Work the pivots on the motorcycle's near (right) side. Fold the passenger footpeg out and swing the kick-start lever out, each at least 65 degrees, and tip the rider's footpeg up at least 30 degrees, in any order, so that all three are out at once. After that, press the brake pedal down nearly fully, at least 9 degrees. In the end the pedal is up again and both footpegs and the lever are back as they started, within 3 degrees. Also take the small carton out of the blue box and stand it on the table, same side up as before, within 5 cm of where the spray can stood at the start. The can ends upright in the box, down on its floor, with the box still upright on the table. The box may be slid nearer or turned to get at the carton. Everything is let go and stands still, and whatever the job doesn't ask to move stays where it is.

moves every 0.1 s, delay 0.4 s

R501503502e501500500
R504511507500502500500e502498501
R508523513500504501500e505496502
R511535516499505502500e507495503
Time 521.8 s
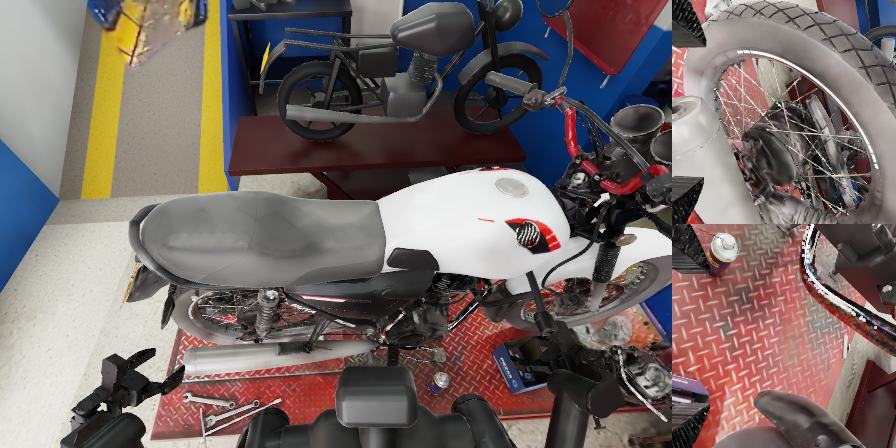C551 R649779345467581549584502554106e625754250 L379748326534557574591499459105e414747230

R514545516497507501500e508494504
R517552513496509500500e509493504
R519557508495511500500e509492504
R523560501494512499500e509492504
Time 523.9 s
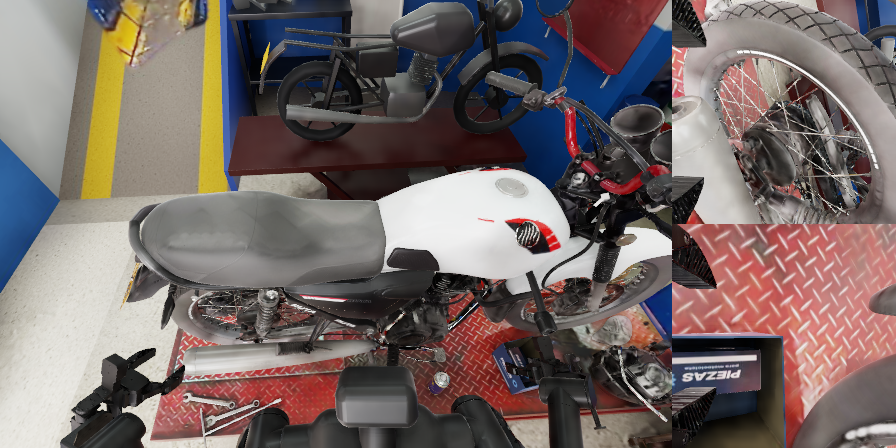C551 R672834349491588546598500519078e633748255 L379748326534557574591499459105e414747230

R500503501500500500495
hold
hold
hold
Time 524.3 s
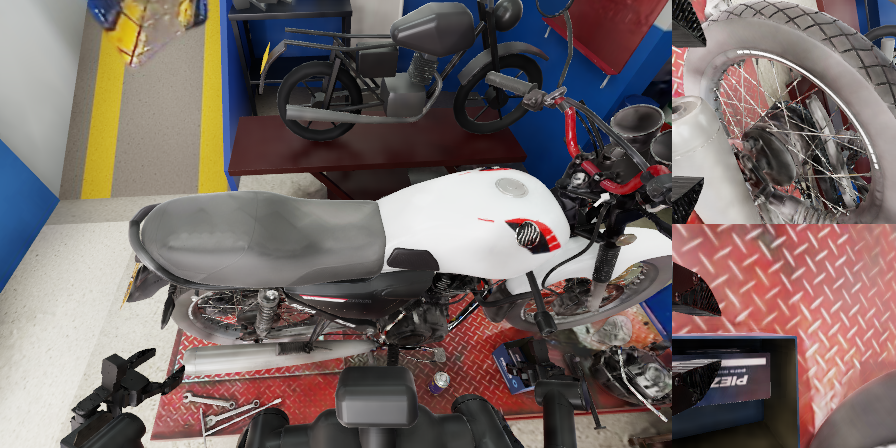C551 R672842349491588546598500519037e631750258 L379748326534557574591499459105e414747230

hold
R499501501500500500466
R499501500500500500466
R500500500500500500476
R500500500500500500495
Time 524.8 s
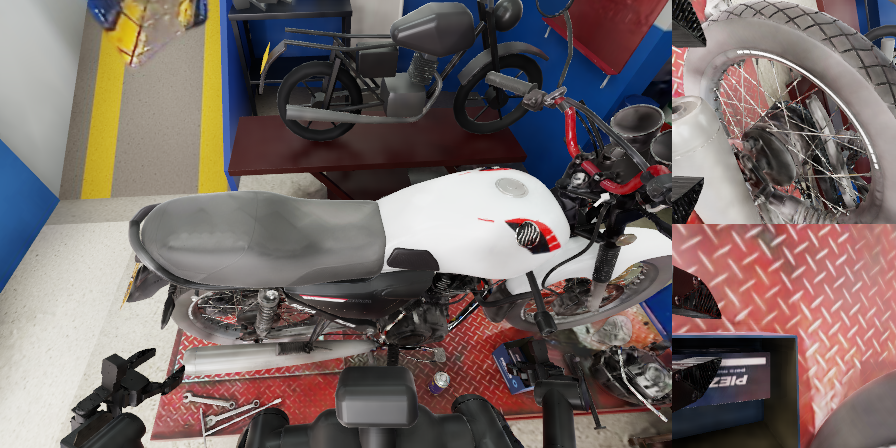C551 R672842349491588546598500519035e631751258 L379748326534557574591499459105e414747230

hold
hold
hold
hold
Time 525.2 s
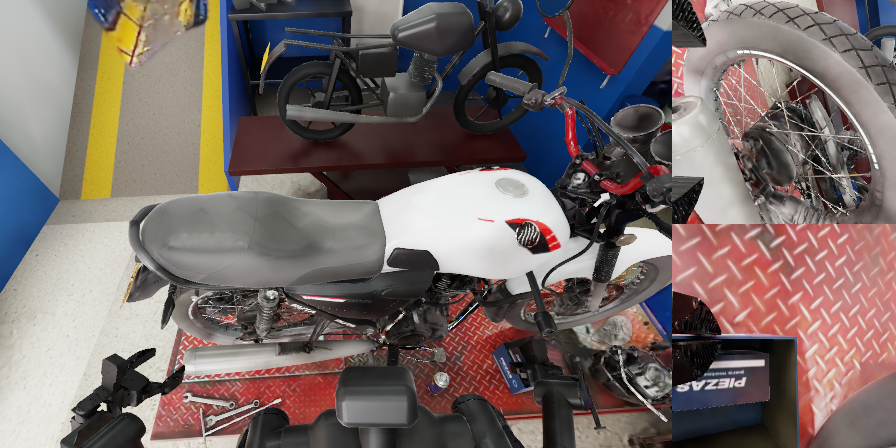C551 R672843350491588546598500519004e631751258 L379748326534557574591499459105e414747230

hold
R491500500500503500497
R482500499500505500497
R471500500500506500497
R465500500500507501497
R461500500501508501497
R462500500501508501497
R462500500501508502497
R462499500500508502497
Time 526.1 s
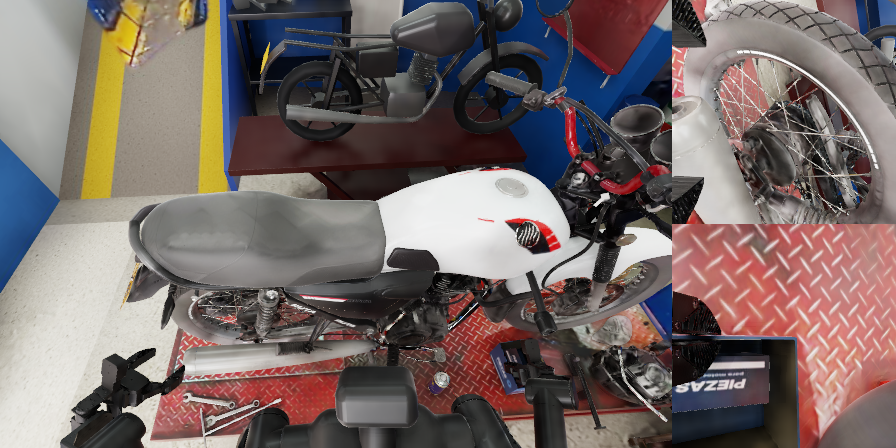C551 R665843350496589546599499511004e627754255 L379748326534557574591499459105e414747230

R468499501500506502497
R475499503501504501496
R487499502
R494499502
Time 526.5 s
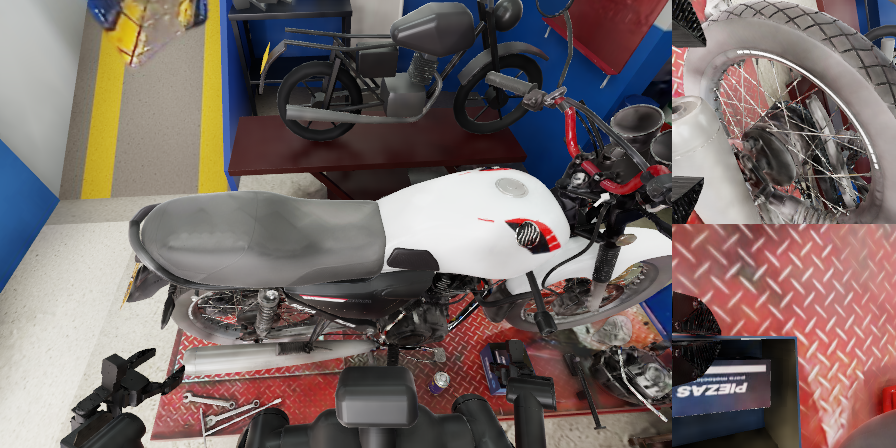C551 R652843349502589546600499498004e617760250 L379748326534557574591499459105e414747230

hold
hold
hold
hold
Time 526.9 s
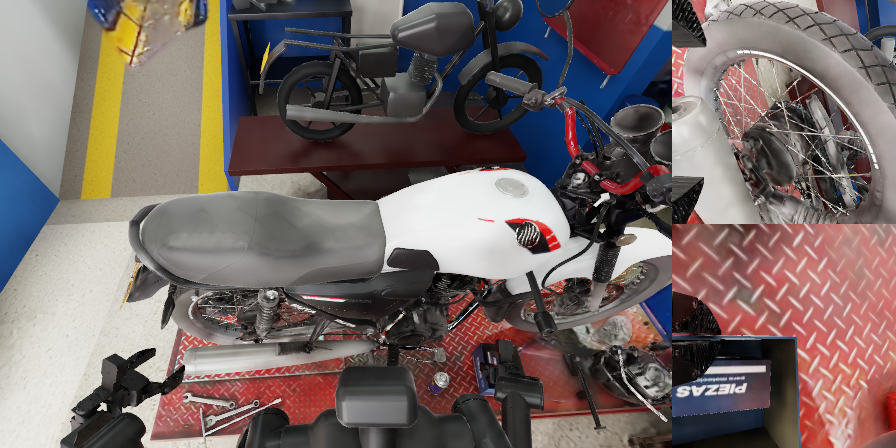C551 R644843349504588546600499493004e611764249 L379748326534557574591499459105e414747230

hold
R499497501500500501540
R499494501500500500540
R501484501500500500540
R503476499500500500540
R502468498501499499540
R499465495500499499531
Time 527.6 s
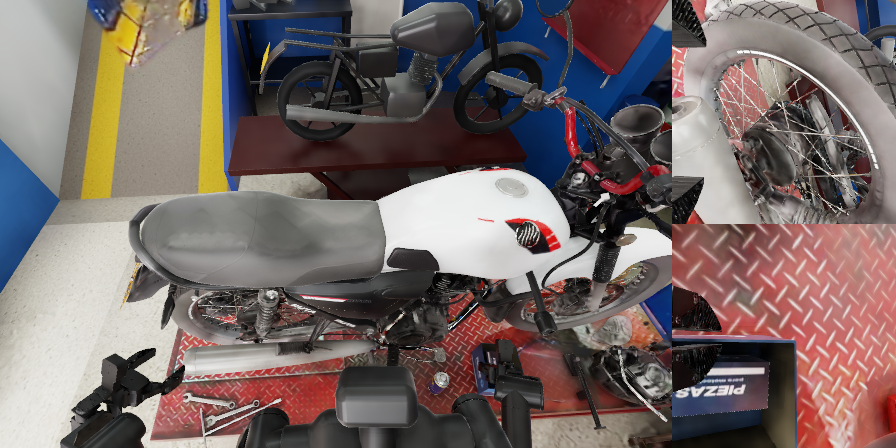C551 R643842350503588546600500493020e611764249 L379748326534557574591499459105e414747230

R492471490500498500517
R487478486501496500507
R475488472501494500500
R467492463501492499500
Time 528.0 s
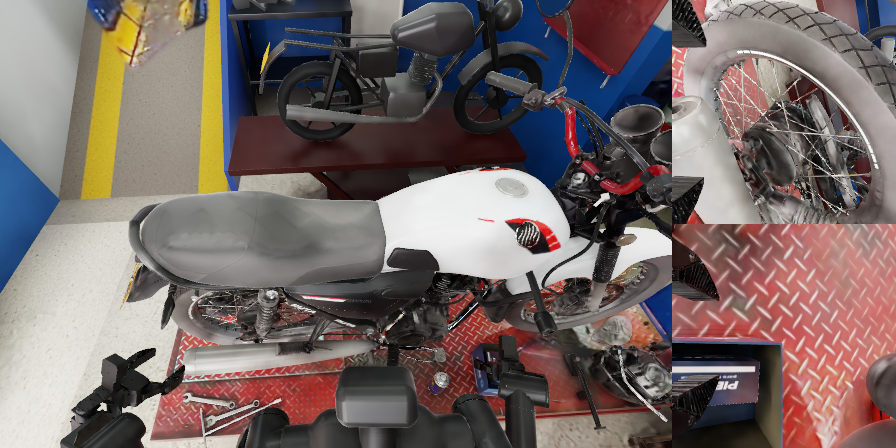C551 R642832349503588547600500494072e612762248 L379748326534557574591499459105e414747230

R459495457500490500500
R456495455500489500500e489466448
R452499463500491500500e489469457
R451503470499494500500
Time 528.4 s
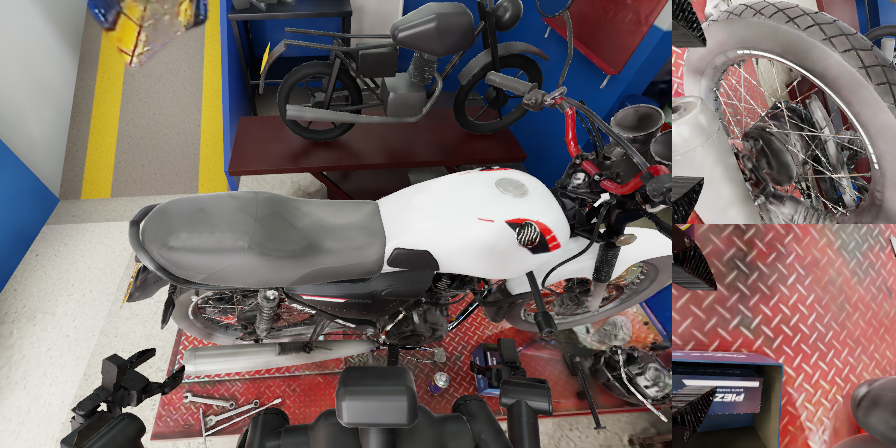C551 R634823343499587549600500501084e611759239 L379748326534557574591499459105e414747230

R451505484499496501500
R455507493
R466506498
R475504500e503499500
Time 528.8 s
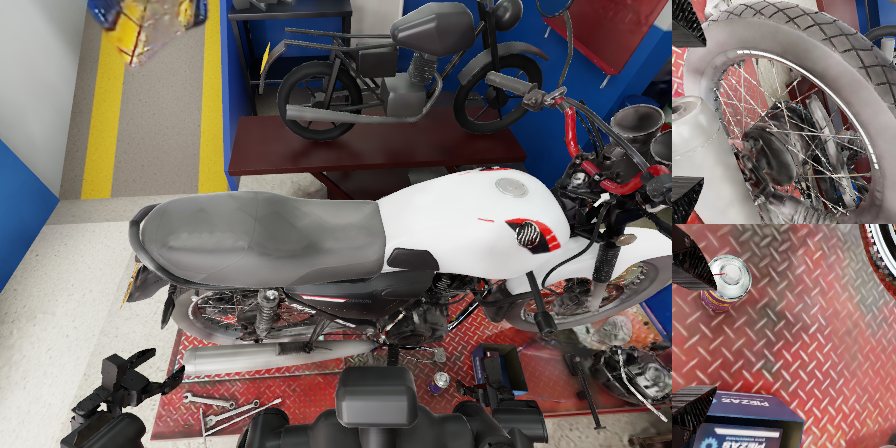C551 R616821329493586550599500514084e606749222 L379748326534557574591499459105e414747230

R489502500e507497500
R498501498
R501501498
hold
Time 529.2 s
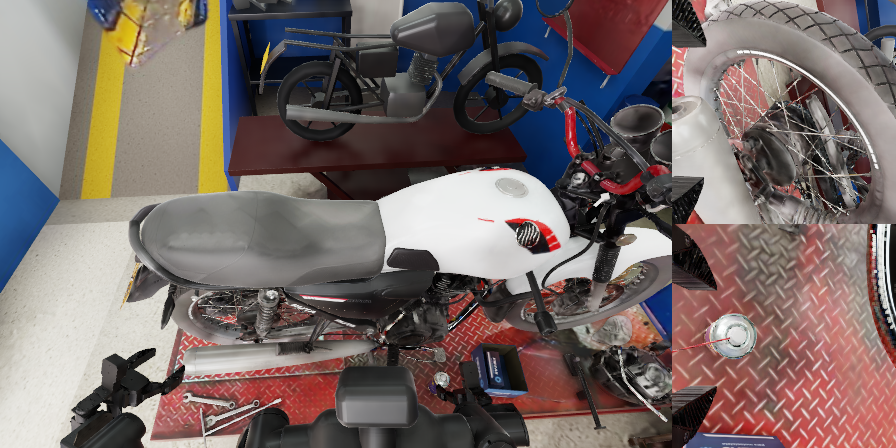C551 R600823327491587549599501516084e601748219 L379748326534557574591499459105e414747230

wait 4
R502508504500501499500
R503516507500503499500
R502521510500504501500
R501523511500503501500
R500522512e509508513
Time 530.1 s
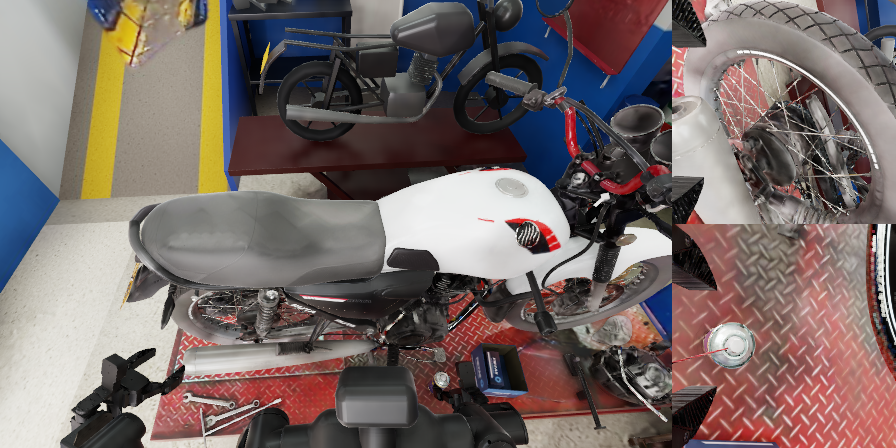C551 R598824327492587549599500516084e602748219 L379748326534557574591499459105e414747230

R497520512e512506513
R499517510
R498515509
R499508506
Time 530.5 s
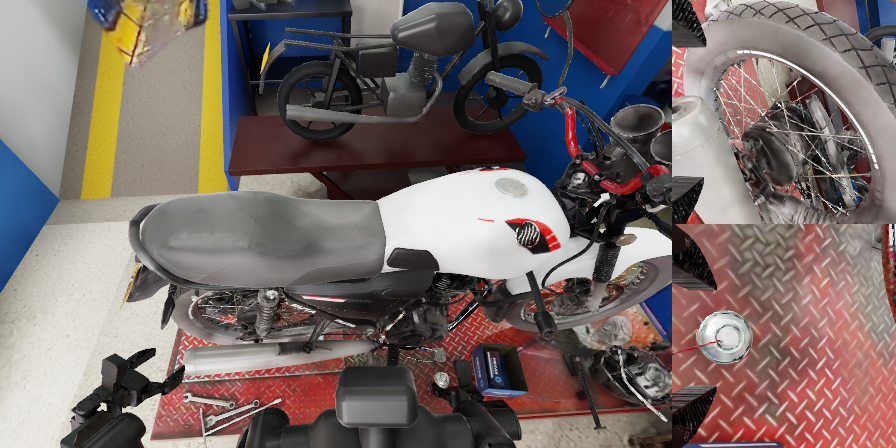C551 R599832330494587549599500512084e602752223 L379748326534557574591499459105e414747230

R499502503
hold
hold
hold
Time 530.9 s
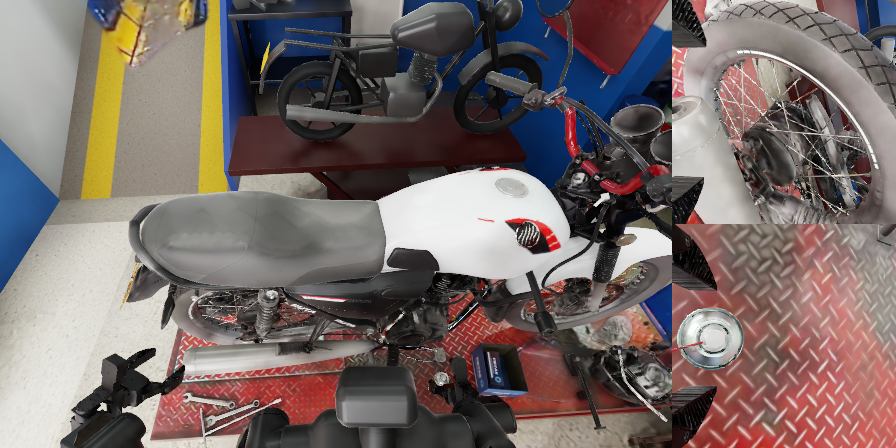C551 R599839334494587549599500512084e604755227 L379748326534557574591499459105e414747230

R500500500500500500460
R500500500500500500460
R500501500500500500468
R500501499500500500487
R500500499500500500489
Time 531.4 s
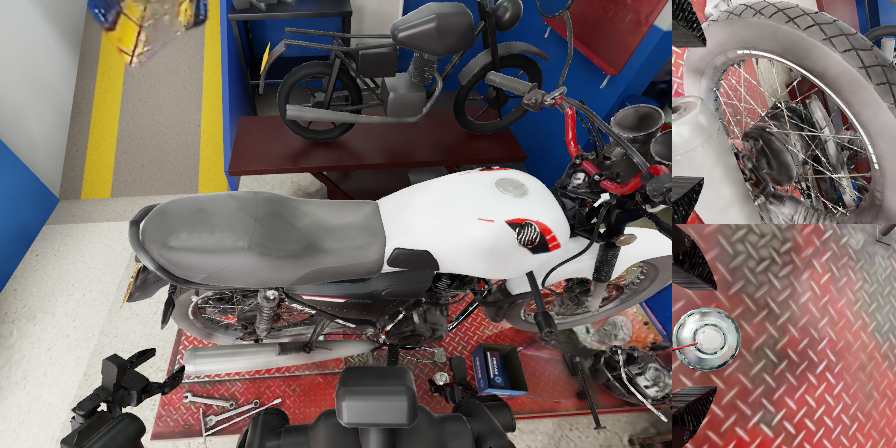C551 R599839334494587549599500512080e604755227 L379748326534557574591499459105e414747230

R500500499500500500489
R500500499500500500489
R500501499
R500501499
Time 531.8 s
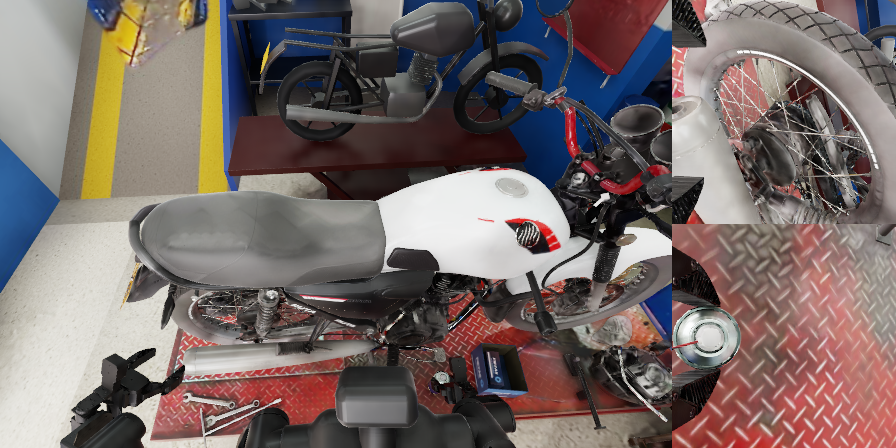C551 R599839335494587550599500512056e604755227 L379748326534557574591499459105e414747230

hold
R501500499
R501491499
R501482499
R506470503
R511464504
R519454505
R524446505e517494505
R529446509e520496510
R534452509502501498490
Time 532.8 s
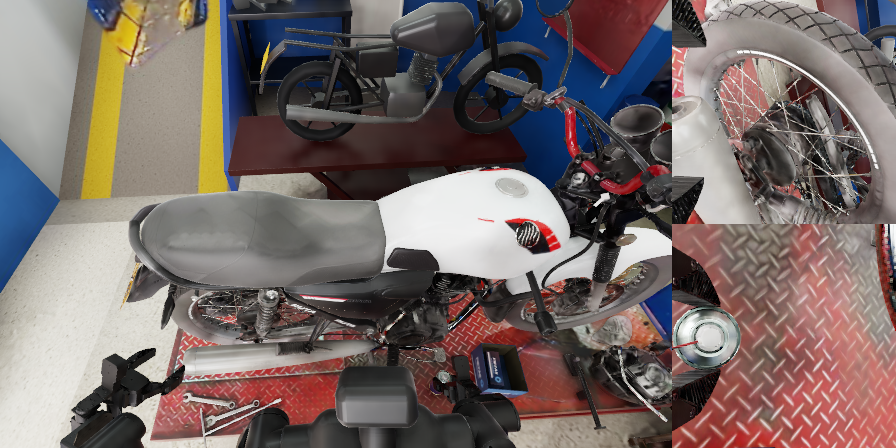C551 R599831333493587548599501513056e605754227 L379748326534557574591499459105e414747230

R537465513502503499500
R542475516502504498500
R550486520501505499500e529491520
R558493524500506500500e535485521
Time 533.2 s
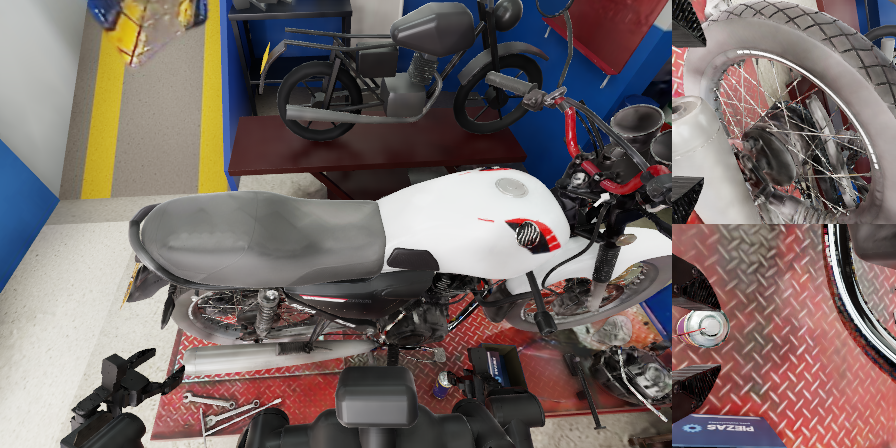C551 R608813334493587548599501513047e611753229 L379748326534557574591499459105e414747230

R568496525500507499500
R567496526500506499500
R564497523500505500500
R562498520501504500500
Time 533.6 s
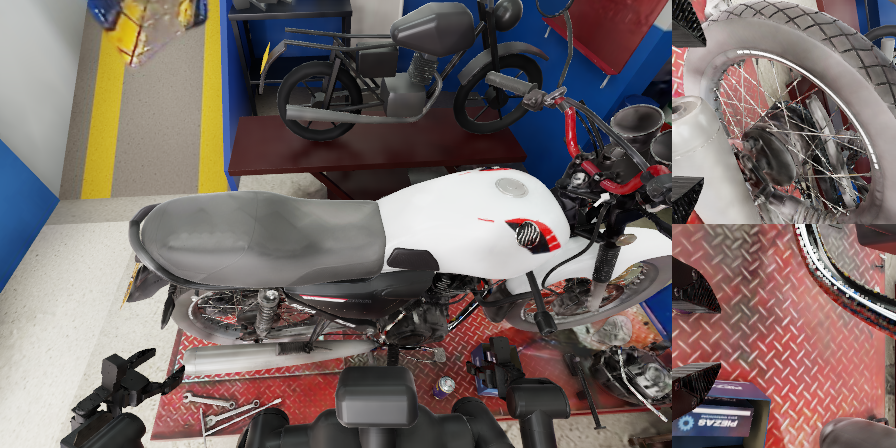C551 R625804341495587550600501508044e620751237 L379748326534557574591499459105e414747230

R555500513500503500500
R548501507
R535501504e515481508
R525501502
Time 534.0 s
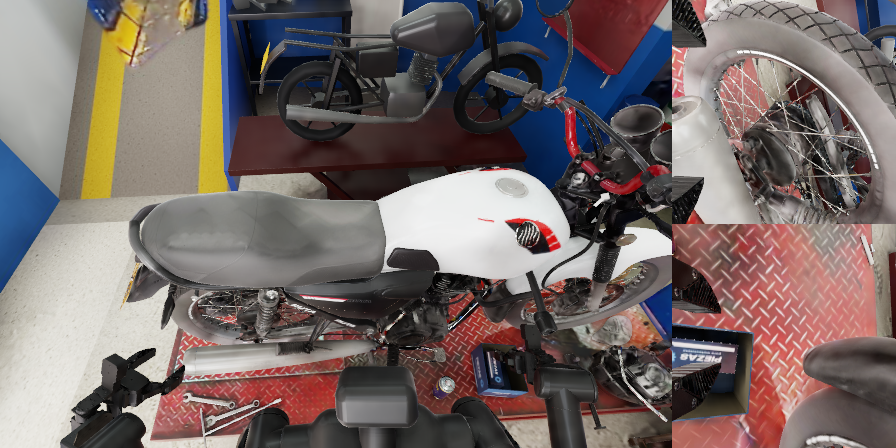C551 R651803351499586550600500501044e632744246 L379748326534557574591499459105e414747230

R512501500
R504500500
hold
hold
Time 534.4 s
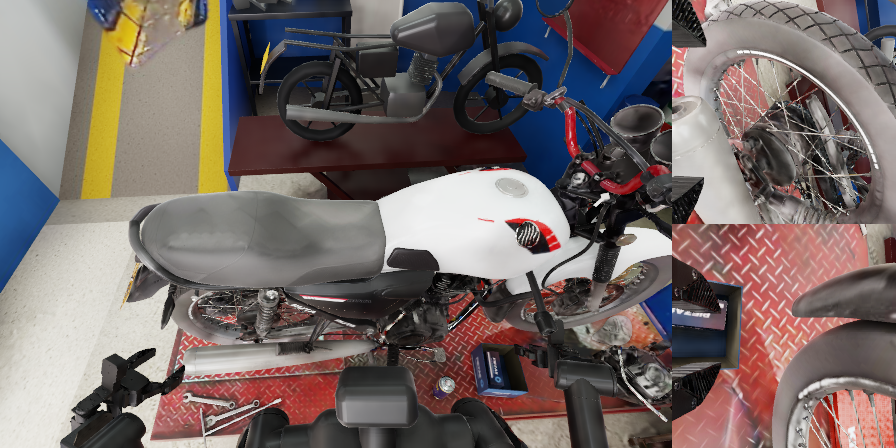C551 R668803354500587550600500499044e639737250 L379748326534557574591499459105e414747230

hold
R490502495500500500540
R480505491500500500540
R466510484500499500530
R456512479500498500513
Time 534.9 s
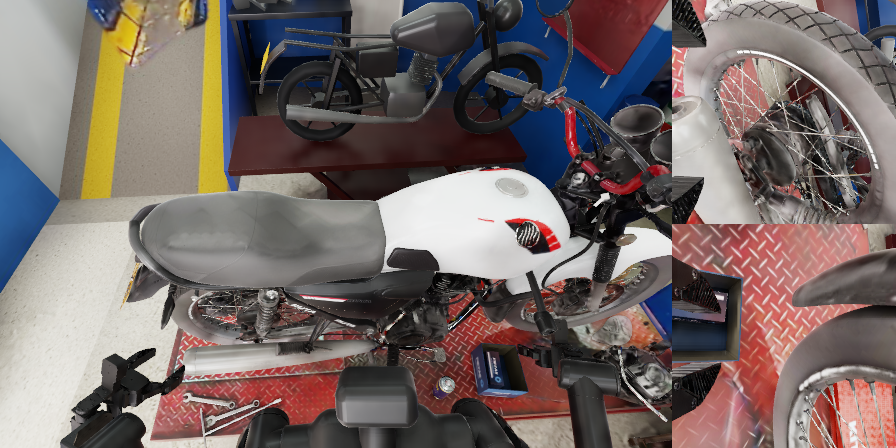C551 R670804354501587550600500498044e640736250 L379748326534557574591499459105e414747230

R449515476
R448515476
R447515475500498501500
R447515475
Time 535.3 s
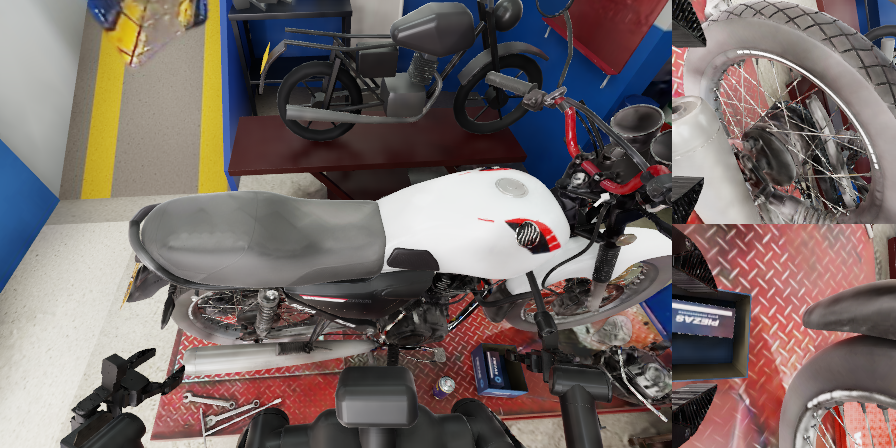C551 R661806350501587550600500499082e635739245 L379748326534557574591499459105e414747230

R448516475
R447515476500498500500
R447515476e476494472
R447515474500498501500
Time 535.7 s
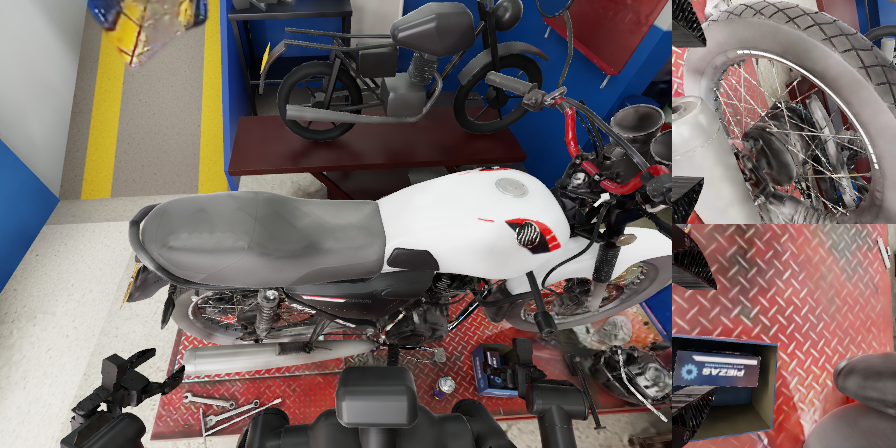C551 R640812340500587550600500501084e624745234 L379748326534557574591499459105e414747230

R450515475
R455514477
R466509484499499501500
R476506488e501490493
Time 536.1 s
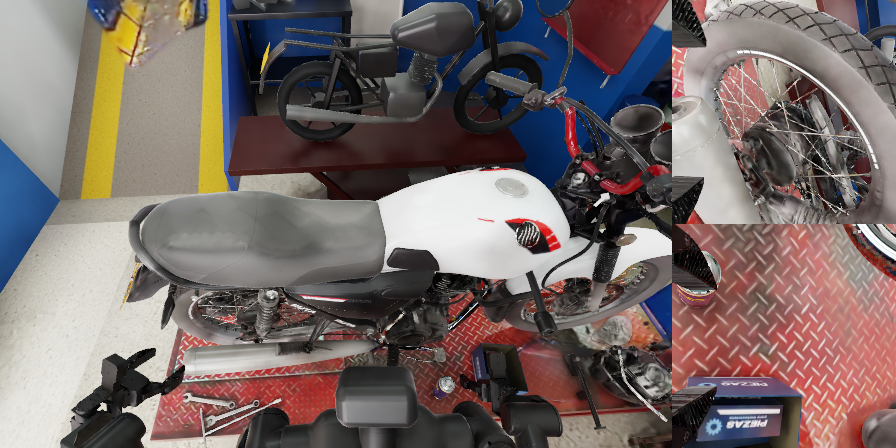C551 R620818331500586551600499502084e614745223 L379748326534557574591499459105e414747230

R490502495e505492497
R496502497
hold
hold
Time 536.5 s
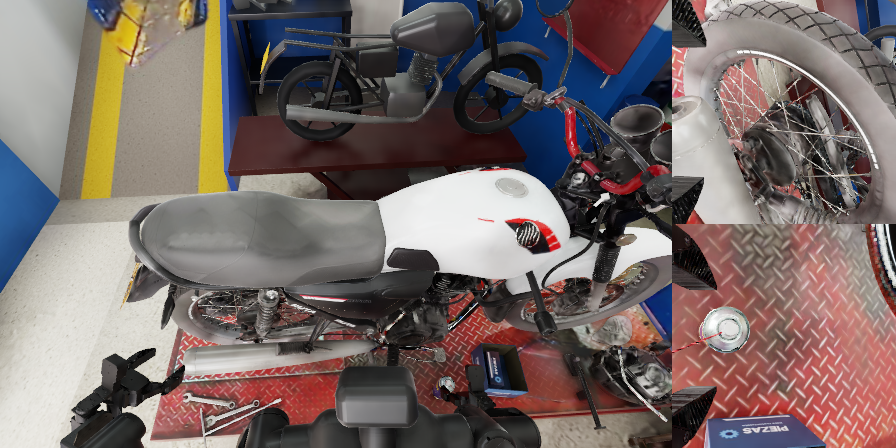C551 R604823324498587550600500503084e607742216 L379748326534557574591499459105e414747230

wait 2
R500509504
R500518507
R499522509
R499523511
R498522512e508511514
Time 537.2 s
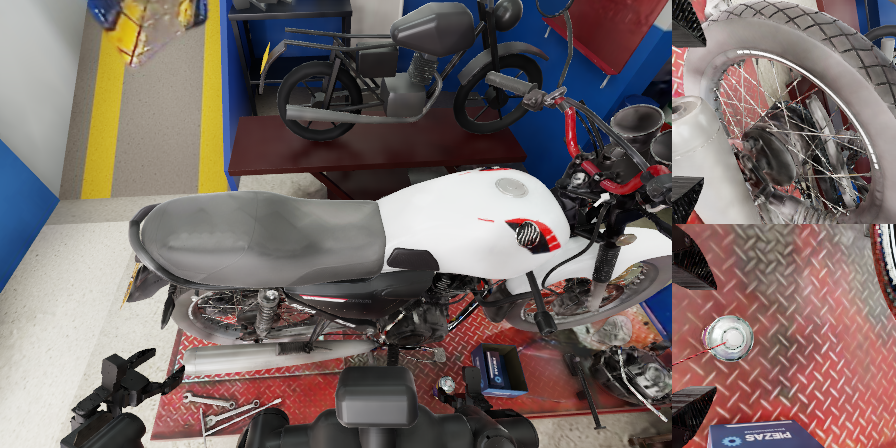C551 R603824323498587550600500504084e608741216 L379748326534557574591499459105e414747230

R498521512e508510515
R498518510
R499515509
R500508506
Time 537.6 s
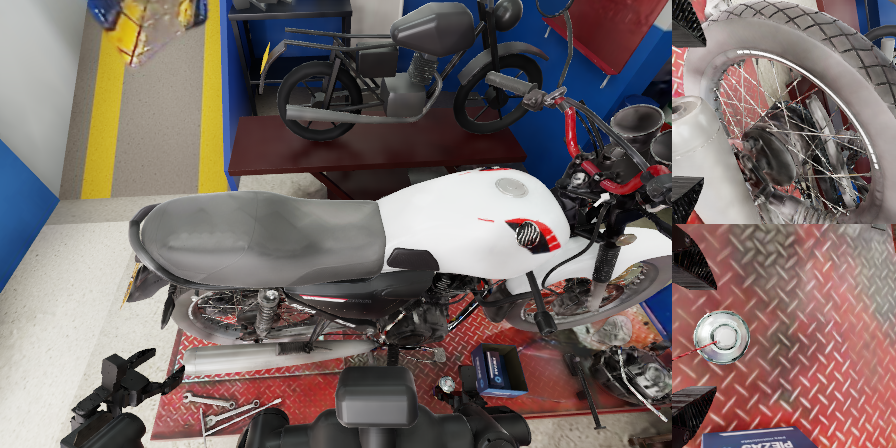C551 R603833327498587550600500504084e610745221 L379748326534557574591499459105e414747230

R500502502
hold
hold
R499500501500500500460
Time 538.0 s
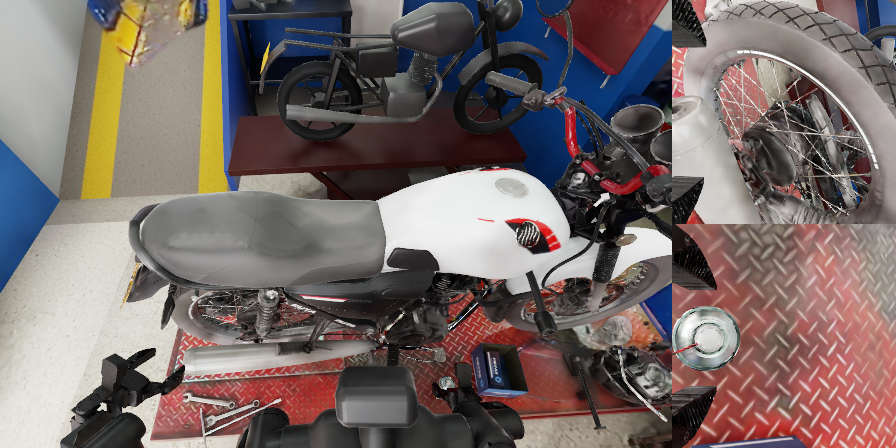C551 R602840330498587550600500504084e611749225 L379748326534557574591499459105e414747230

R499500501500500500460
R500500500500500500460
R500500500500500500460
R500500500500500500460
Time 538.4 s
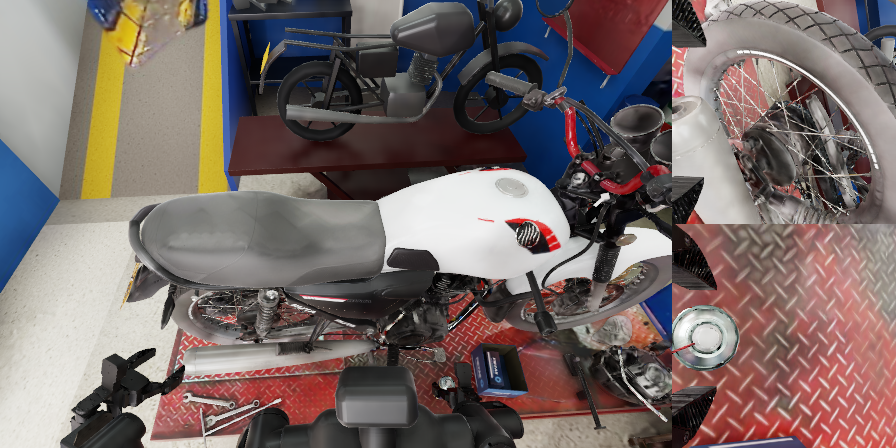C551 R602840331498587550600500504081e612749226 L379748326534557574591499459105e414747230

R500500500500500500460
R500500500500500500460
hold
hold
